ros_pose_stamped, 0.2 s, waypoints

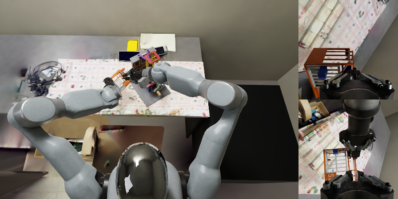R 594 126 277, 33 73 -59, 52 38 76, 13. L 612 207 228, 76 14 -63, 48 53 70, 3. Camera -1 -19 1221, 43 -1 -90, -2 -100 0
right_pose: {position: {x: 0.5935, y: 0.1265, z: 0.2772}, orientation: {x: 0.326, y: 0.831, z: 0.450, w: 0.025}}
right_gripper: {position: 0.0133}
left_pose: {position: {x: 0.6118, y: 0.2070, z: 0.2285}, orientation: {x: 0.410, y: 0.805, z: 0.258, w: 0.341}}
left_gripper: {position: 0.0030}

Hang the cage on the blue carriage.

right_pose: {position: {x: 0.5989, y: 0.1269, z: 0.2781}, orientation: {x: 0.324, y: 0.832, z: 0.450, w: 0.026}}
right_gripper: {position: 0.0127}
left_pose: {position: {x: 0.6080, y: 0.1971, z: 0.2351}, orientation: {x: 0.416, y: 0.801, z: 0.261, w: 0.343}}
left_gripper: {position: 0.0000}
